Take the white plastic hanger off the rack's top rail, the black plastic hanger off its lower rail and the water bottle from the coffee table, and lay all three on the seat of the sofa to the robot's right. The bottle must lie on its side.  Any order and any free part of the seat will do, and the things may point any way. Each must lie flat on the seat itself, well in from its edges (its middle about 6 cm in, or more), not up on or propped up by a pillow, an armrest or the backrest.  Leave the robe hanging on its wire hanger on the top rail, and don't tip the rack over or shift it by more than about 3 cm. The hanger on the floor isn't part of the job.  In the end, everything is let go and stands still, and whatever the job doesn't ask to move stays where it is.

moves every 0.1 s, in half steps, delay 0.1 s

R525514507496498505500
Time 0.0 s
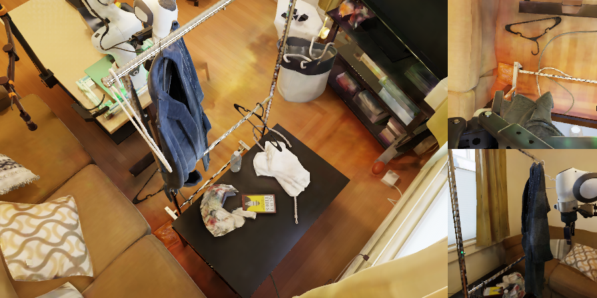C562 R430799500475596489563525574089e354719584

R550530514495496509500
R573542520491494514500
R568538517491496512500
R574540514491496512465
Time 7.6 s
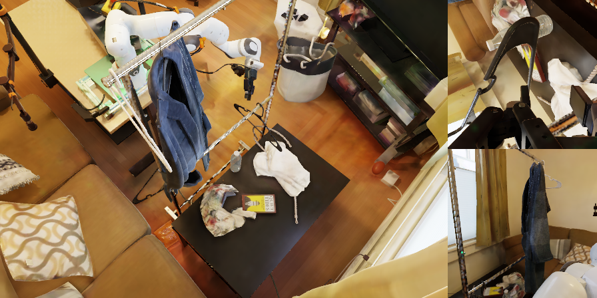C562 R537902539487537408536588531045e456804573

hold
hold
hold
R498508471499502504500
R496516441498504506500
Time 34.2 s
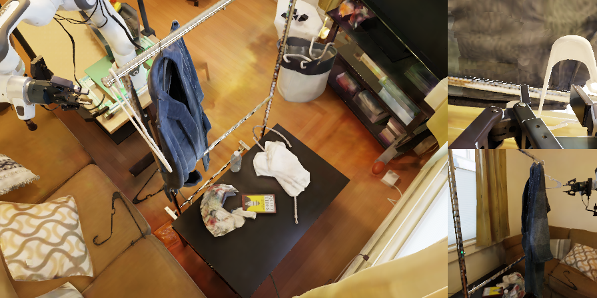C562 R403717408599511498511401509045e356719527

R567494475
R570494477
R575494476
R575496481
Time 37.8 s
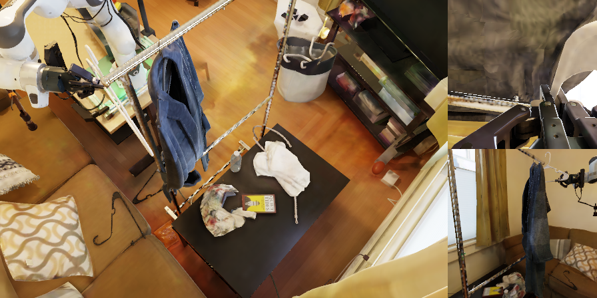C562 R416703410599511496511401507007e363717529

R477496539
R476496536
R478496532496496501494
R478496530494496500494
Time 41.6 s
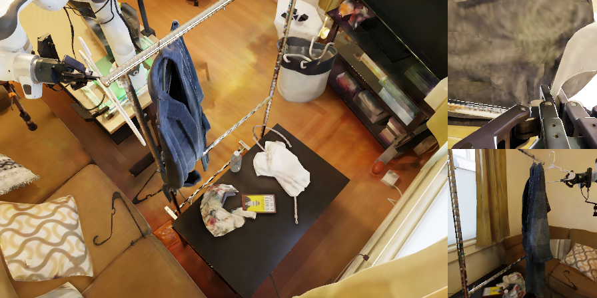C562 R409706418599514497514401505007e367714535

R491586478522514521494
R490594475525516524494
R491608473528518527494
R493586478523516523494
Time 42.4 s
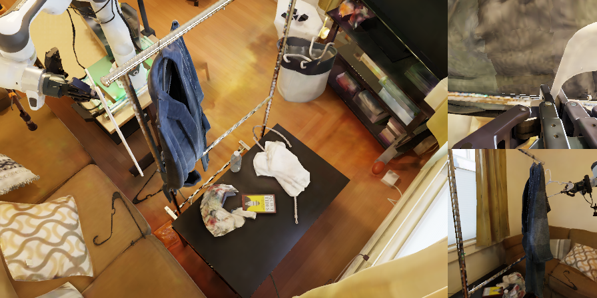C562 R406729414594533493531406484007e368714535

R487618484529522532494
R486616486529522532494
R484616490527522531494
R482616491526522533494
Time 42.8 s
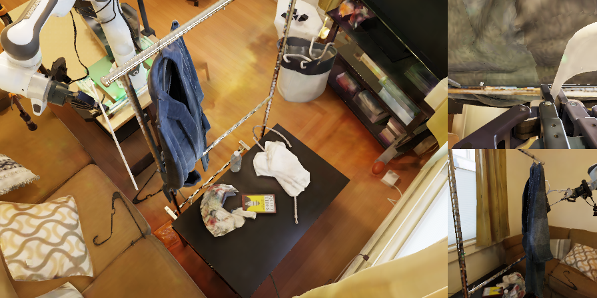C562 R403744413589545490541414470007e370714536

R481614493526522533494
R481614495526524533494
R479612499526524533494
R478614501524524534494
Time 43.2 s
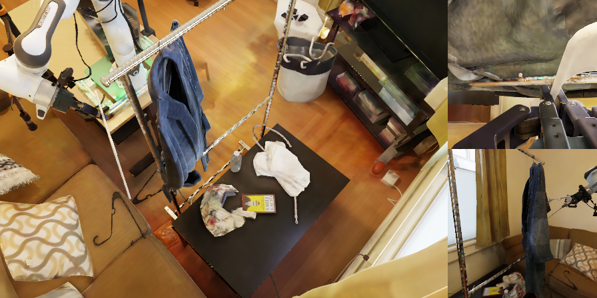C562 R399759412581557489548424456007e372713537

R478614503524524534494
R477612504522524534494
R476612506522524534494
R483584506516518527494
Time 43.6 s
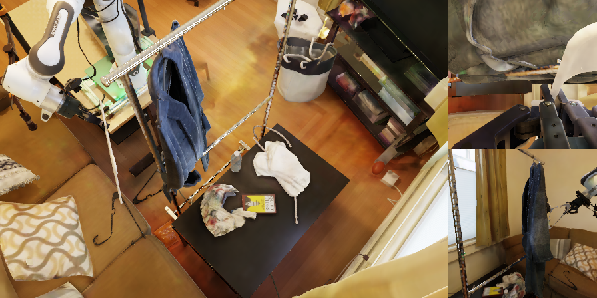C562 R396774413572568488552436443007e374713538

R480584508516518527494
R476586508516520527494
R471598511519522530494
R479582510514518524494
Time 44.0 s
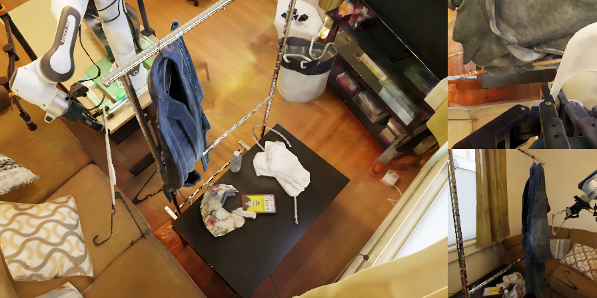C562 R392785414564576488552446434007e376713538

R479584511514518526494
R474586512514518526494
R469596514517520530494e502500501
R477578511513516524494
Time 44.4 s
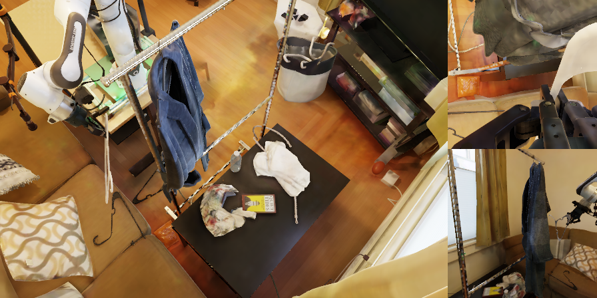C562 R388797417556582489551456427007e377713538

R477578511513516524494
R472582511513518524494
R467592514514520524494
R475578510512516519494
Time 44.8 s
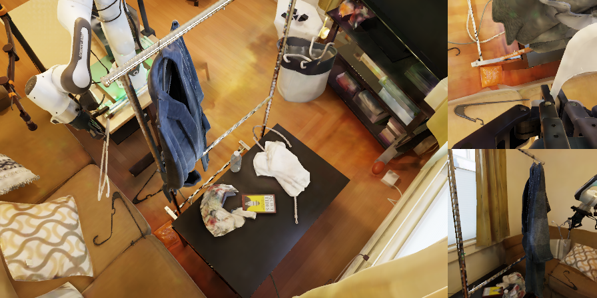C562 R383807419546588491549466420007e377713538

R475580510510516519494
R471582509510516519494
R468592512511518521494
R478576509509514516494
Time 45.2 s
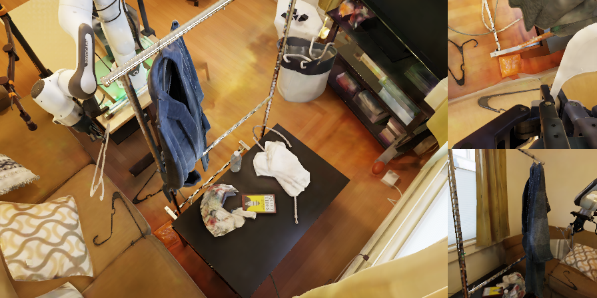C562 R377818422538592492544475414007e375713537

R478578509509514516494
R473580509509514516494
R468588512511516517494
R476574508510512514494
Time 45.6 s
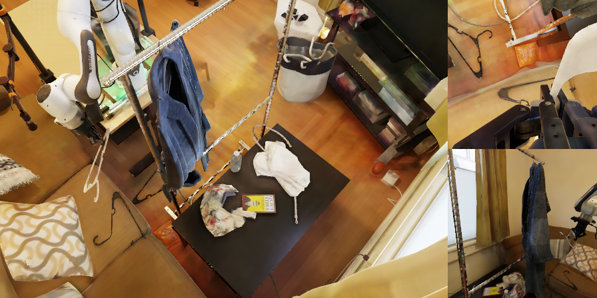C562 R372829426530595495538483409007e372714535

R474576507508514514494
R471578509508516514494e469512467
R466586511510518514494e468514465
R478572509508512514494
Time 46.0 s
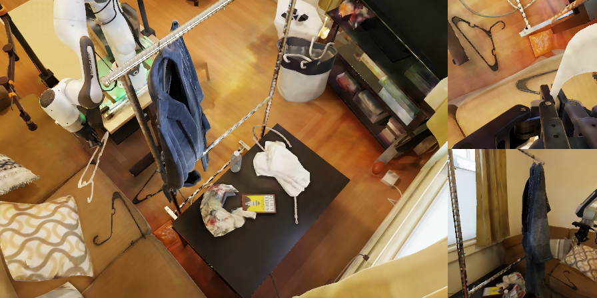C562 R365839429525597498531490405007e367715532

R475576510508512514494
R471578511508514514494
R463586514510516514494
R473574509507512511494
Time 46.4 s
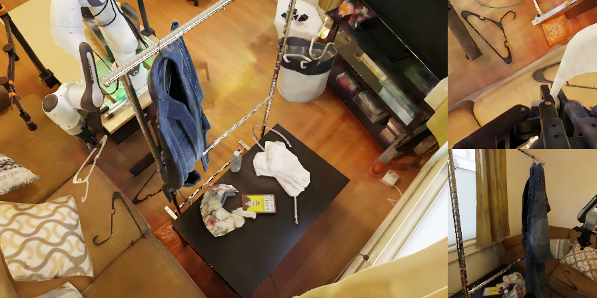C562 R359848432519598501523496403007e364717529

R472576511507512511494
R471578511506514513494
R463584514508516514494
R475572510507512511494
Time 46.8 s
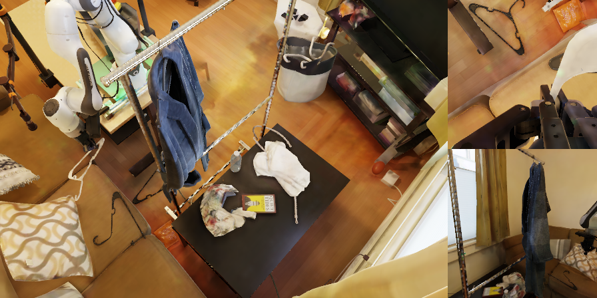C562 R351857436515599504515502401007e359719525

R472576511507512511494
R468578512508514514494
R461584513508516514494
R474572507507512511494
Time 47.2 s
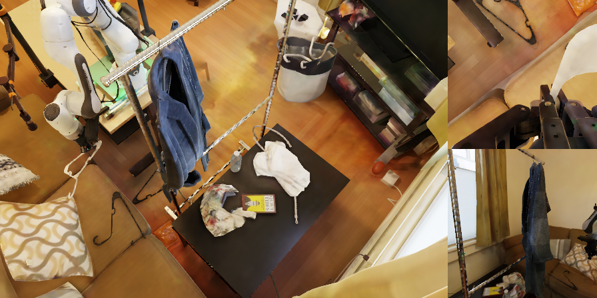C562 R344866440510599508506507400007e354722522

R472574507507512511494
R466576507506512513494
R457582508507514515494
R468570501506510513494
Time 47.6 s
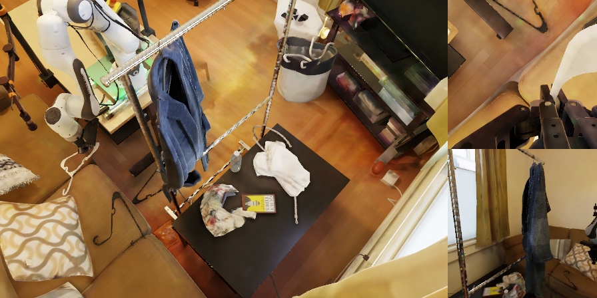C562 R337875445506599511497511401007e350725518

R466574500507510511494
R461576501506512513494
R454582504508514514494e487550438
R464572500506510513494
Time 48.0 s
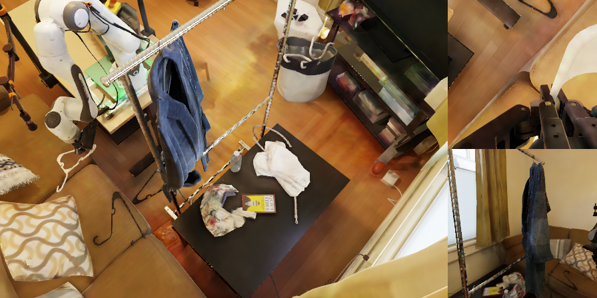C562 R329883449502599515487515402007e347729513

R461576501508510514494
R459578502509510516494
R449584505508512518494
R459574502507508515494
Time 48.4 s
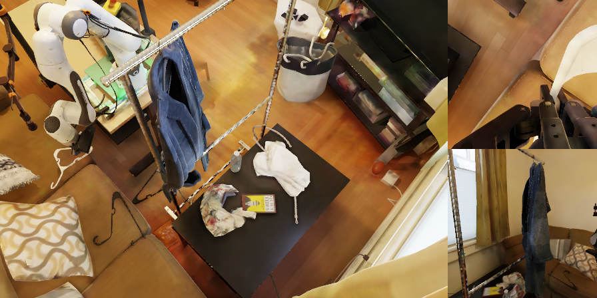C562 R321891452498598520478519404007e346734508

R456576503507508515494
R453578506508510518494
R446582508508510520494
R456574503506506517494
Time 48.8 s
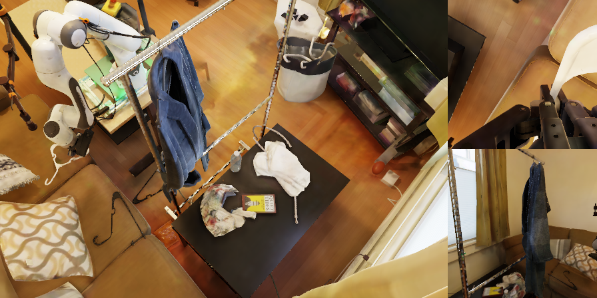C562 R313899456494597525469522407007e343740503

R456576505506506517494
R450578507508508518494
R443584511510510521494
R454574504506506517494
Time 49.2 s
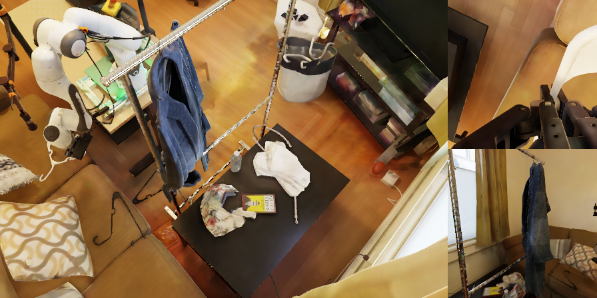C562 R305907460490595529460523411007e342747498

R453578506508506520494
R450578509507506522494e514578443
R442584513508508524494
R454574509508504520494
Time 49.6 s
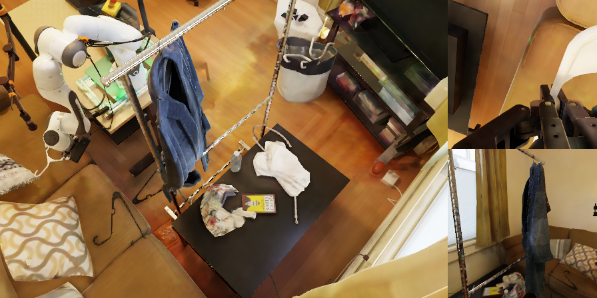C562 R297915464485593534451523416007e341754493

R452576510508506520494
R449578511507506522494
R441582517508508524494
R454572511507504522494
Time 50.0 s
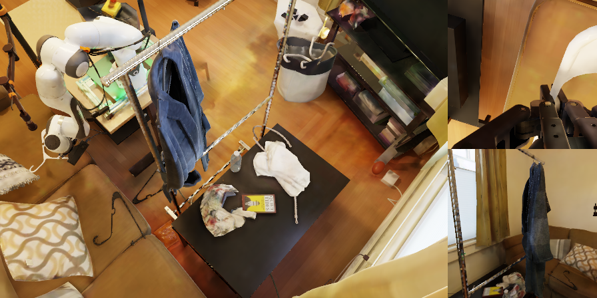C562 R289922469481590539443522421007e341763488

R453578513507504522494
R450580516506504524494
R442586519507504526494
R455574513505500521494
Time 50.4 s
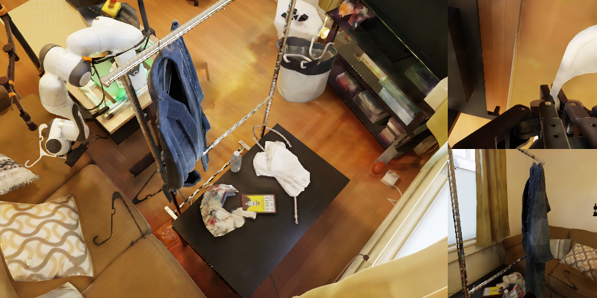C562 R282930474476587544436519426007e341772485

R461584507506498519494
R467588503504498518494
R470584500505498517494
R481584495503496514494
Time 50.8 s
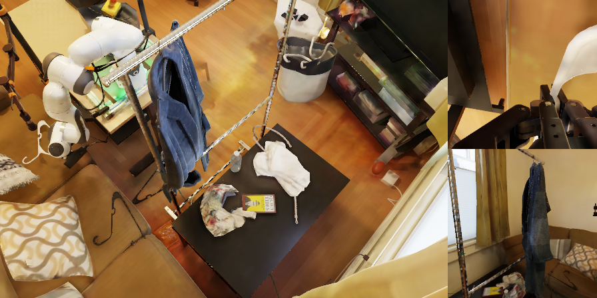C562 R276939477471584547431516429007e340783483

R489578490503494510494
R497570486502492507494
R499560485501492504494
R500552487501492504494
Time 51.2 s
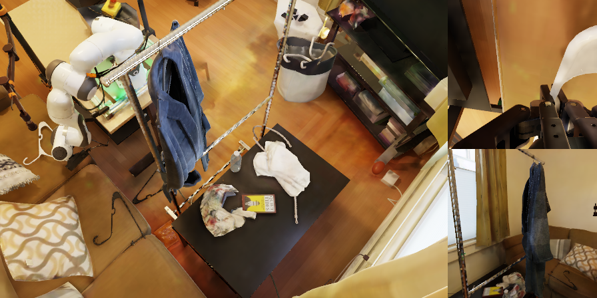C562 R274947478469583547431515429007e340791483

R502546488501492503494e520552492
R502544490501494503494
R504542489501492503494
R504542489501490503494
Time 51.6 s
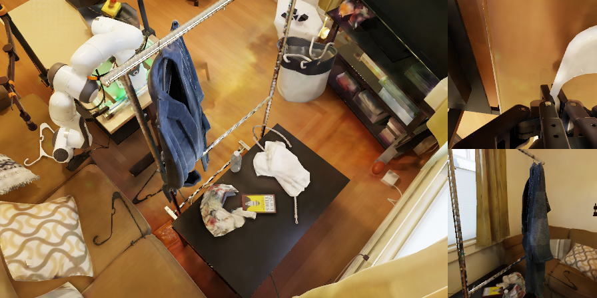C562 R274951478470583547430514430007e340795483

R504538489504490501494
R505532491504490501494
R505526491504490501494
R505522491504490501520
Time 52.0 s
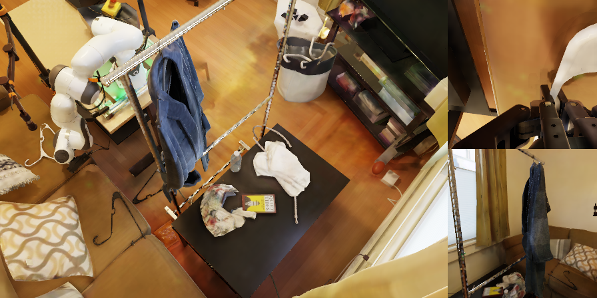C562 R274953477469583547430514430007e340798483

R507520492504490501520
R507518492504490501518
R508518495504490501509
R508518495504490501500
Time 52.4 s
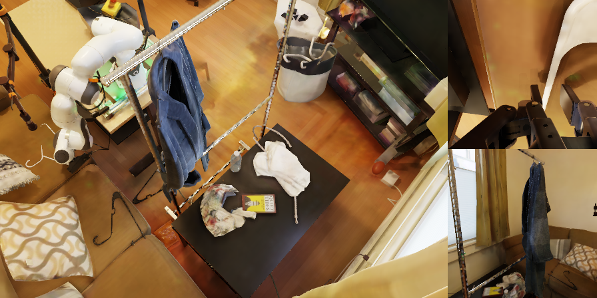C562 R274953477469583547430513430027e340798483

R508518495504490501500
R508518495504490501500
R508518495504490501500
R508516496502490501500
R503514497502492501500
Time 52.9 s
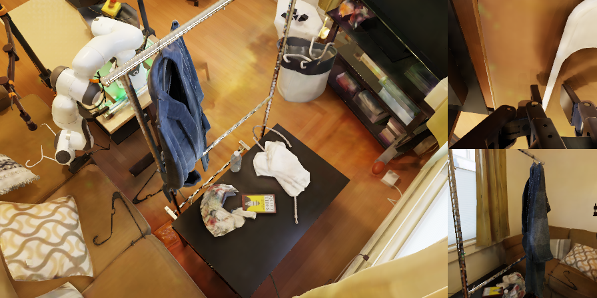C562 R275954477468582547431514429027e341799482

R499508497
R495504496
R497504497
R497504497
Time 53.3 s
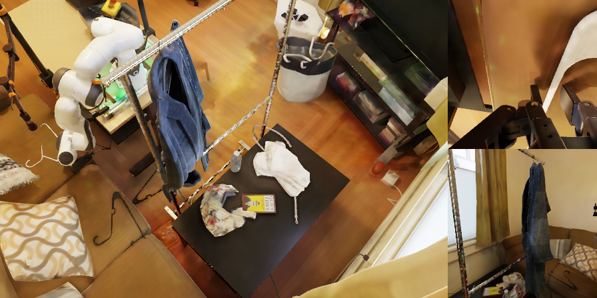C562 R275955477466581547433514427027e343800481

R499504497
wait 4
R503478491
R511452481
R515412478
R521374478
R537348481
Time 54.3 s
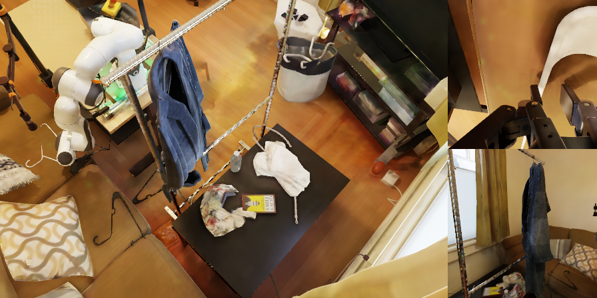C562 R274950472465582545434512426027e344796481

R554336488501498496500
R554370503504500495500
R573400503504496495500
R587428500504492495500
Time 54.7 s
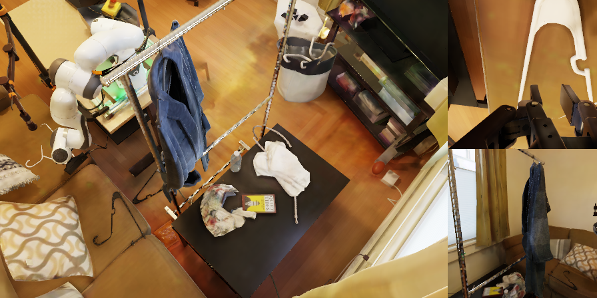C562 R277934466464583542435510425027e349782480

R598444493501486496500
R606452483499484496500
R608454478497482497500
R607456475494484498500e570436500
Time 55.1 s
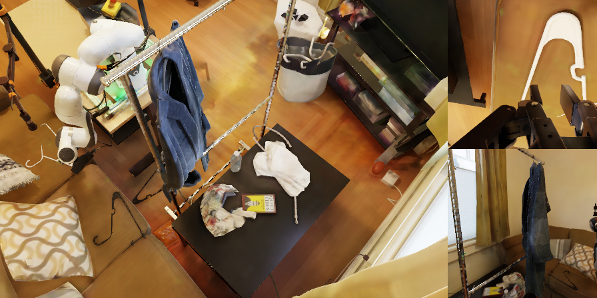C562 R290930461463584540441512420027e356775478

R586460487496488499500e556444504
R585460489496490501531
R585458489494490500531
R591456484492488499528
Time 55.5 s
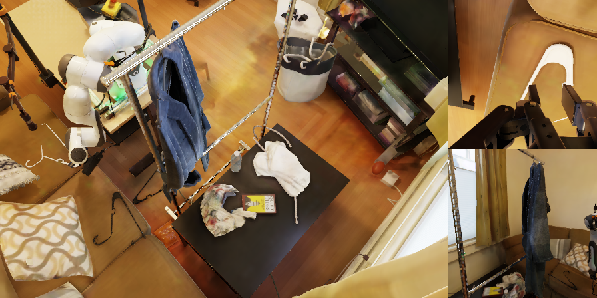C562 R302928455460585534448510415039e365772478

R576458491494490500519
R579456493496488501540
R584456492494488500531
R591454491494486500530
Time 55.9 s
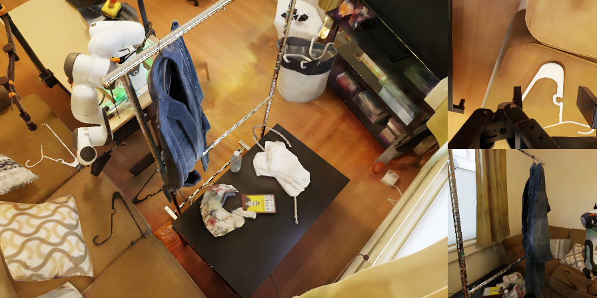C562 R313925450459586529455508411066e372768478

R578458497494490500522
R583456500494488498515
R587454502494486498505
R594452500492484497500e558442528
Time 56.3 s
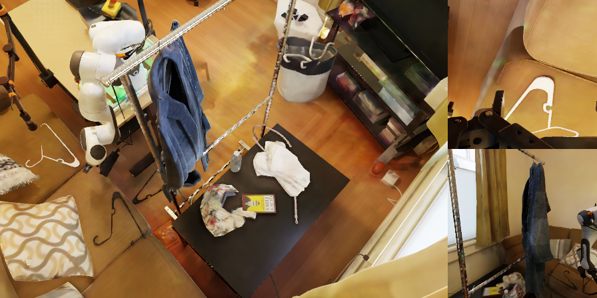C562 R324923446457587523462506408089e379765479

R579456505494488498500e551448525
R583454511494486500500
R587456517494486498500
R596454518492484497500
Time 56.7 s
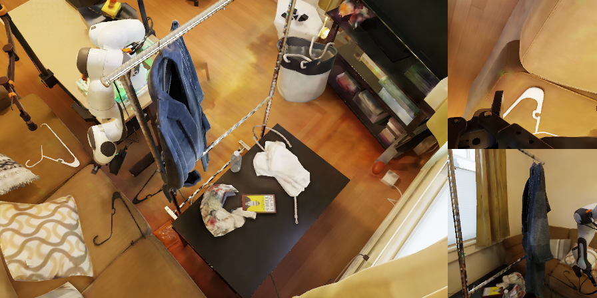C562 R335920443456588517470503405089e387761481

R577458522494488498500
R579456529494486498500
R582456537494482498500
R591456542493480495500
